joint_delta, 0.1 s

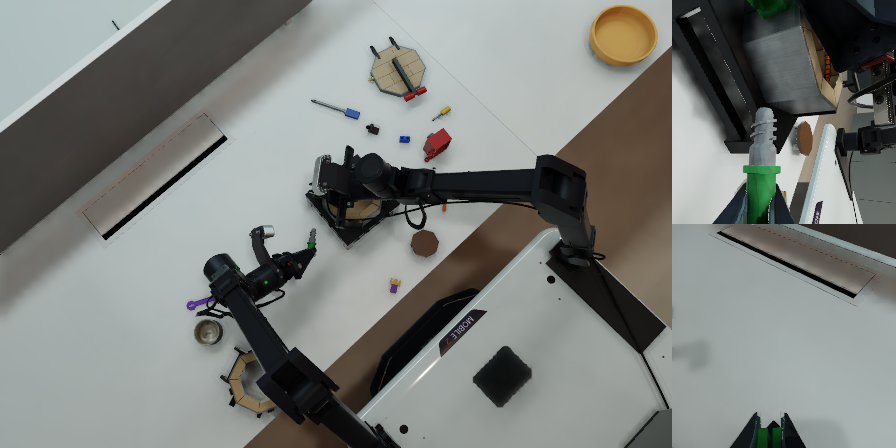R joints 34 116 79 9 -4 -4, 481 31 118, 68 55 -48, 63 -77 1, 14. L joints -2 125 95 -67 67 32, 390 132 96, -10 -92 -38, -38 -32 87, 14. Camera 204 200 1200, 17 -13 -98, -69 -73 -2

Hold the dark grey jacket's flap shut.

R500499497497484499486 L500500500500500500486
